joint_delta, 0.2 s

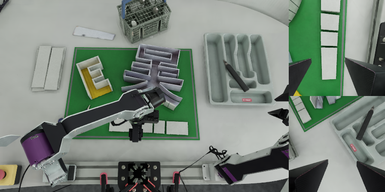R joints -53 101 80 -75 -19 -107, 222 -493 161, 19 27 -94, 81 -59 0, 63. L joints -57 106 74 -57 0 35, 185 10 90, 1 0 -100, -100 3 -1, 71. Camera 0 -6 861, 35 -2 -94, -1 -100 1

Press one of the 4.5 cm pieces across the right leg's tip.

R500500500500500500501 L486538530503501491501
